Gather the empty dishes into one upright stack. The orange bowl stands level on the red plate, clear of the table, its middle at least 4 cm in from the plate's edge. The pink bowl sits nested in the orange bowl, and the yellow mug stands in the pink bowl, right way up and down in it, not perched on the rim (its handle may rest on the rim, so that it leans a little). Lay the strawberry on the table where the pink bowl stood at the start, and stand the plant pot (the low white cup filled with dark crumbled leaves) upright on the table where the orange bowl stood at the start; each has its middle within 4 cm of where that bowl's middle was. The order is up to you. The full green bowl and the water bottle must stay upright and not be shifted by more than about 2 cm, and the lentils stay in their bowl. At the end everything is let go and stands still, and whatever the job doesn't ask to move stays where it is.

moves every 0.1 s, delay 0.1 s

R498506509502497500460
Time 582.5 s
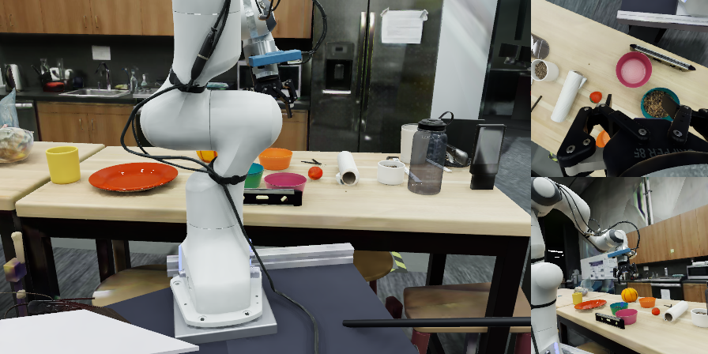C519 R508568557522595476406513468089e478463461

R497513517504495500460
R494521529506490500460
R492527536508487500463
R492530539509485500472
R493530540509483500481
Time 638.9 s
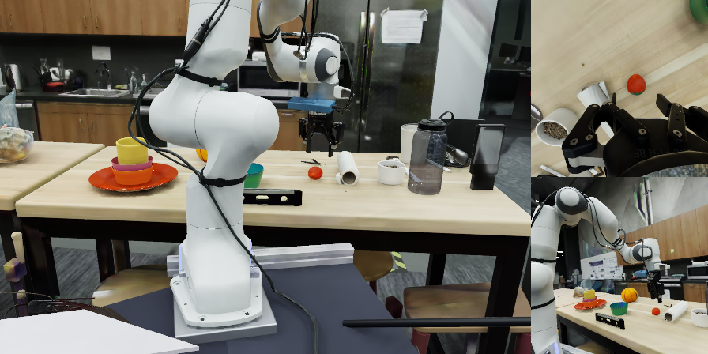C519 R541596576499600498420501560073e491471487

R499500504502503499500
R501500503502503499500
R501501502502503500500
hold
hold
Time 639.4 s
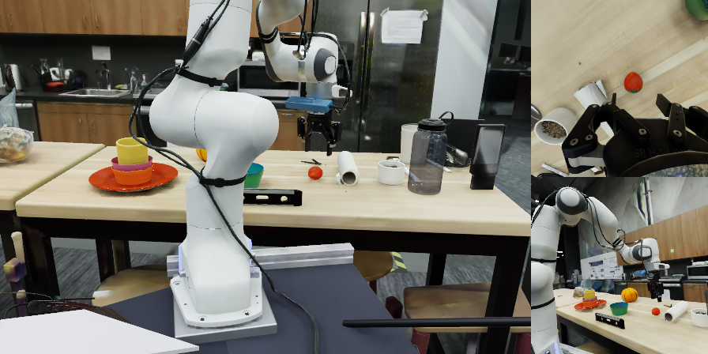C519 R541596577500600500421500562073e491471487

R499501499
R498501499
R497500499
R498500499
R498499499
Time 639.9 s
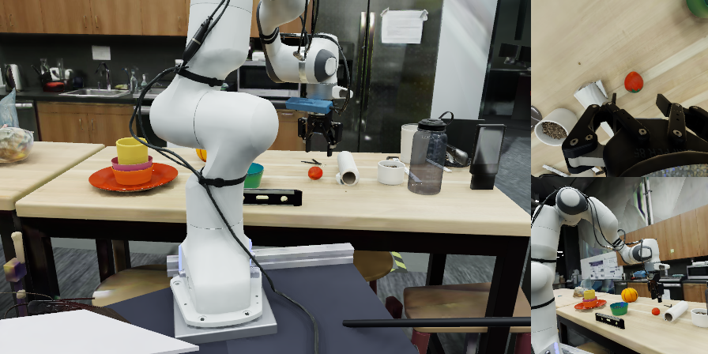C519 R541597577500600500422500562073e491471487

hold
hold
hold
hold
hold
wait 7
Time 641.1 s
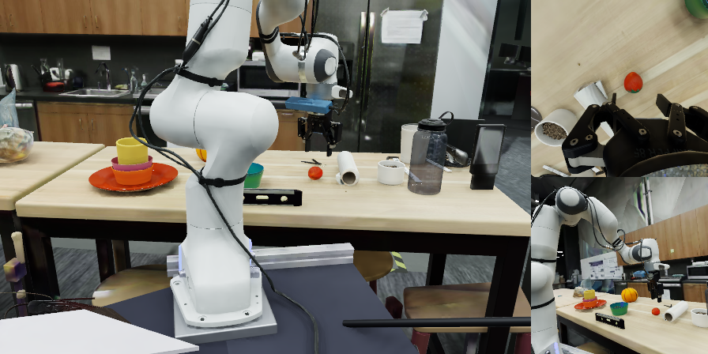C519 R540596577500600500422500562073e491471487

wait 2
R499505498500491500500
R497510497500483500500
R496524495500482500500
R495536495500486499500
R497540497500491499500
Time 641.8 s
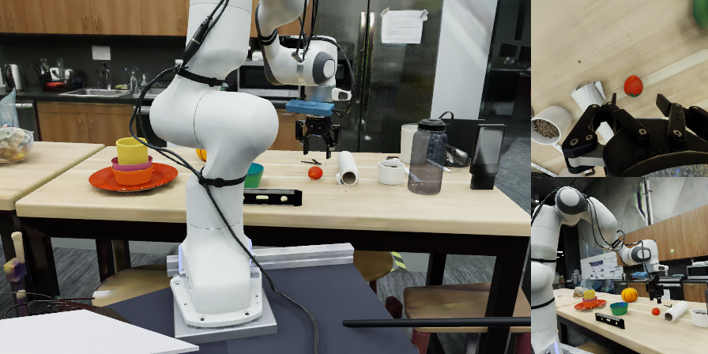C519 R539600575500600500414500552073e492472488

R500541500499494500500
R503533502499496500500
R504526504499497499500
R505517505
R505511505
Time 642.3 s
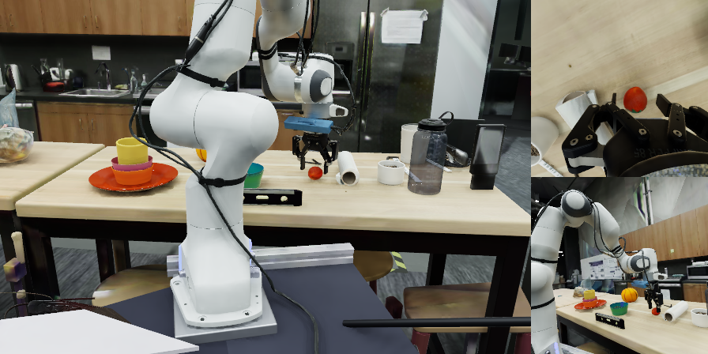C519 R538610574499600500413499549073e493474491

R505507505
R505505505
R505505505500497499460
R504505504500497499460
R504504504500498500460
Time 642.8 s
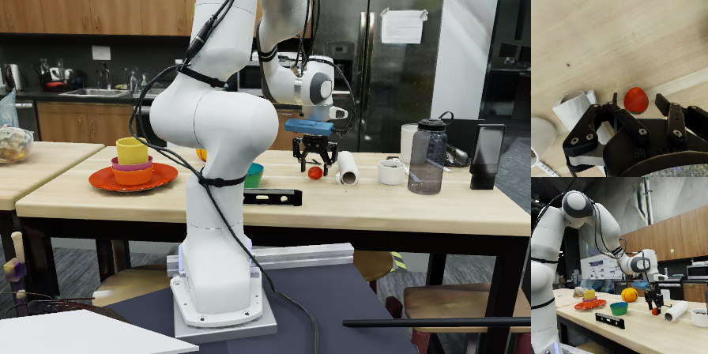C519 R538611574500600500412500548061e494475493

R503502503500499500460
R503500502500500500460
R502499501500500500460
R501489499499500500461
R500478498499500500461
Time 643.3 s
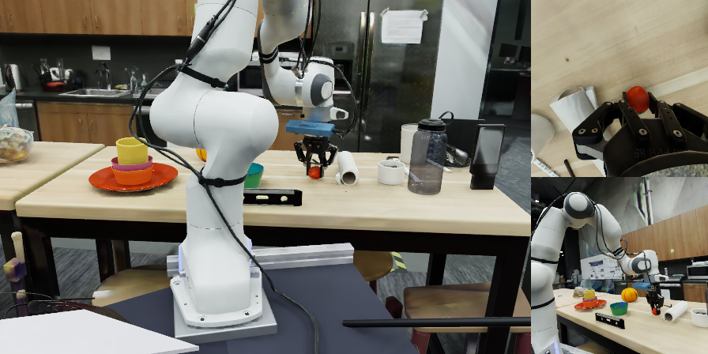C519 R539612576500600500412500547040e494475493

R496455493499506500461
R491434486499512501490
R490441484499512501490
R490456484499509501490
R491477485499506501490
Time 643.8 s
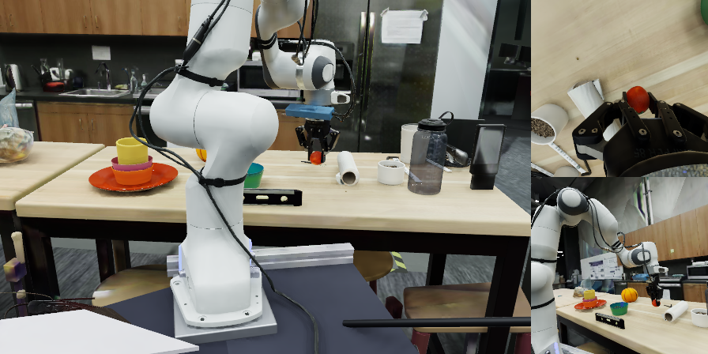C519 R539597576501600501415500552040e491472488

R491492486498505502490
R492498487498504502490
R492497488498504502490
R494496490499503501490
R495494493
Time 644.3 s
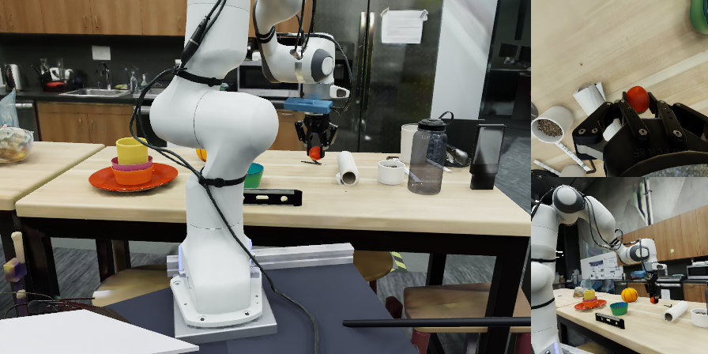C519 R538596574500600500417501555040e490470485

R496495496
R498496498
hold
hold
R500502502
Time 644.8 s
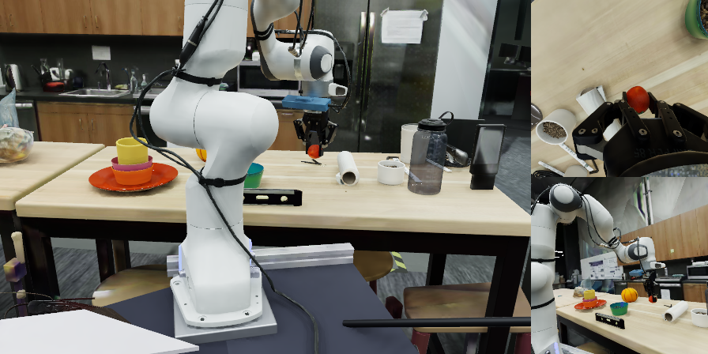C519 R537594572500600500417501556040e489469483

R500502502
R500502502
R500502502
R500502502
R500502502
R501502502
R501502502
R501502502
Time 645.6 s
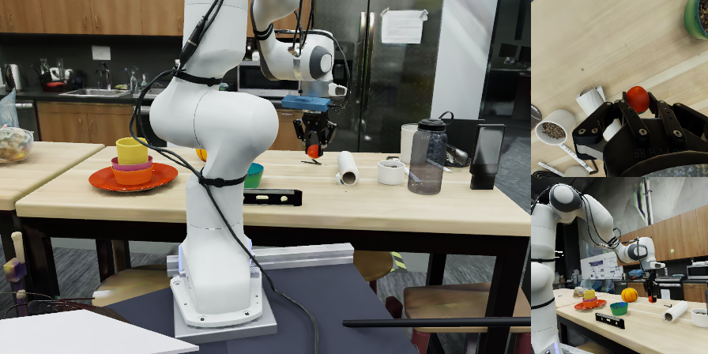C519 R537594572500600500417500556040e488469483

R501501502
R501501502
R501500502
R501500503
R501499503
R493494491501506500490
R485489479500513500490
R482486472500516500490
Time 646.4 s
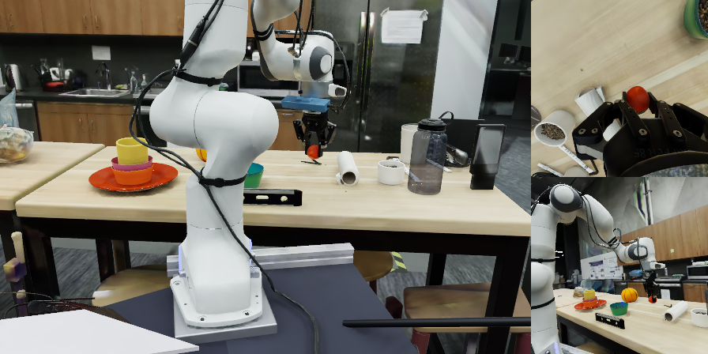C519 R537595572500600500418500558040e488469482

R475487463500519499490
R471489456500521499490
R467494451500524499490
R466497449501525499490
R467501450501526499490
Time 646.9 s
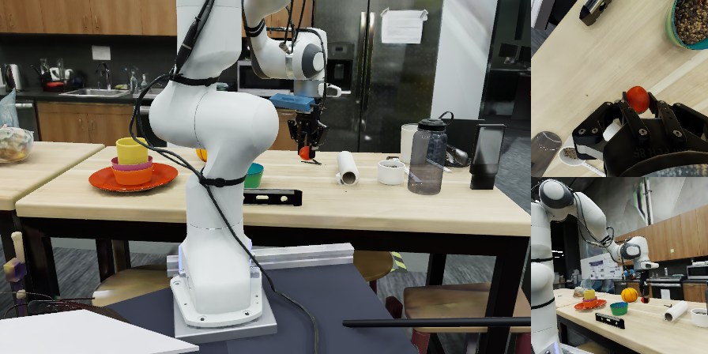C519 R529593562499600498434501575040e483466474

R468504451502526498490
R469511453502526498490
R469517455502526498490
R475515464502521498490
R480522471502520498490
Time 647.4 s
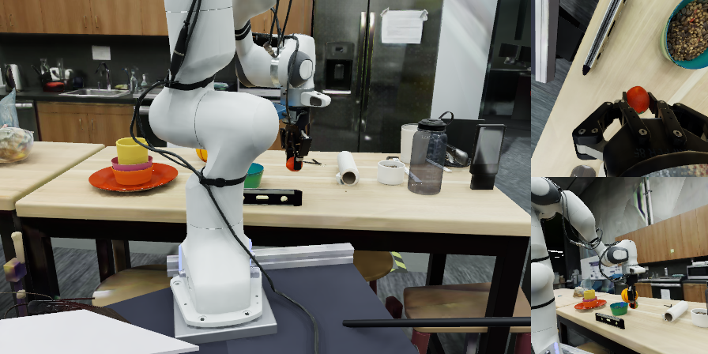C519 R518599546498600498462501593040e478463464

R485528477502520497490
R490531483502516498490
R494533488501511498490
R498528492500507498490
R500523495500504499490
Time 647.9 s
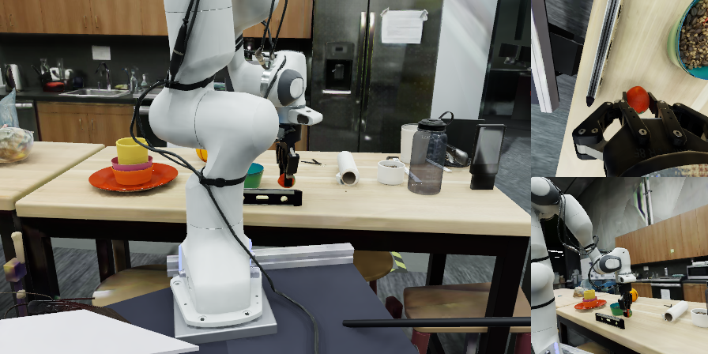C519 R514608541499600500477500597040e478463465

R501515497
R501508497
R501503498
hold
hold
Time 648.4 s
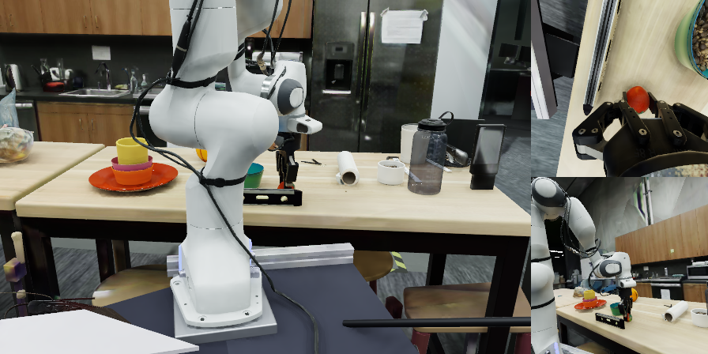C519 R514612541499600499478500598040e480464469

hold
R500501498501502499524
R499501497500501499524
R499490497500500499524
R500478498500500499517
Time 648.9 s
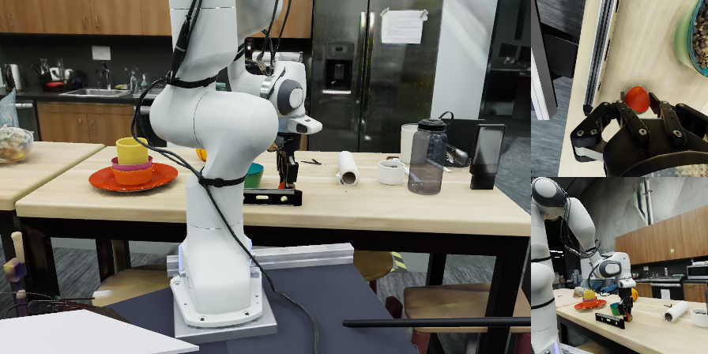C519 R514612541499600500480500598055e479464468

R510456503500500499534
R520437506499500500525
R523437507499500500525
R523445506499499500517
R516465501499497500508
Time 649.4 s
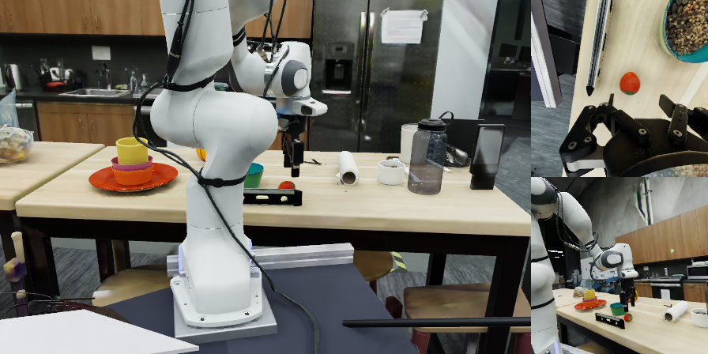C519 R519599544500600501482499598085e476463462

R509481497498497501500
R505491495497496501500
R503494494497496501500
R503494495497497501500
R503494495498497501500
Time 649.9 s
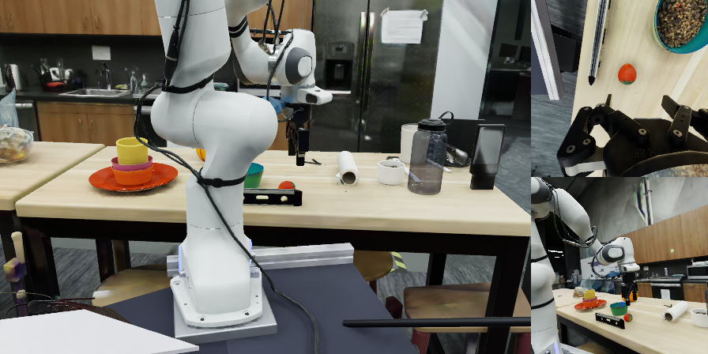C519 R521593545500600502482498598089e474463458

R503494497498497500500
R501495498
R499497499
R498499500
R497500500
